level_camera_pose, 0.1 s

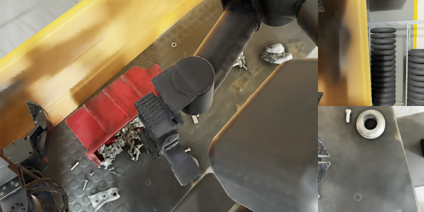R 0 739 183, 0 100 0, -84 0 -54, 8. L -318 518 207, -52 28 81, 84 -2 55, 103. Camera 789, 0 92 40, 100 0 0
R500685296500600500416500446008 L420630302448528581584498555103

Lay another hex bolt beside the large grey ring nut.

R505685295500600500425500434000
